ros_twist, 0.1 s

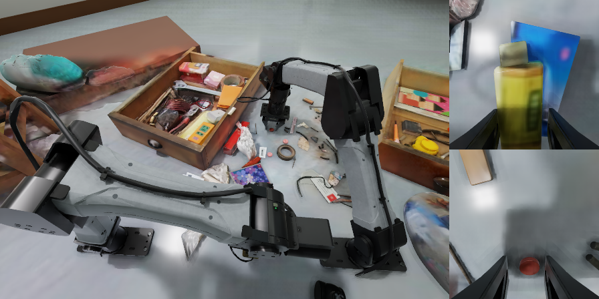R 437 -144 15, 0 0 -100, -18 -98 0, 35. L 20 -52 70, 20 -4 -98, -11 -99 2, 45. Camera -86 -7 557, 60 7 -80, 6 -100 -4

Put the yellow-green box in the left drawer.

right_twist: {linear: {x: 0.000, y: 0.000, z: 0.003}, angular: {x: 0.00, y: 0.00, z: 0.00}}
right_gripper: {position: 0.035}
left_twist: {linear: {x: 0.000, y: 0.000, z: 0.000}, angular: {x: 0.00, y: 0.00, z: 0.00}}
left_gripper: {position: 0.044}
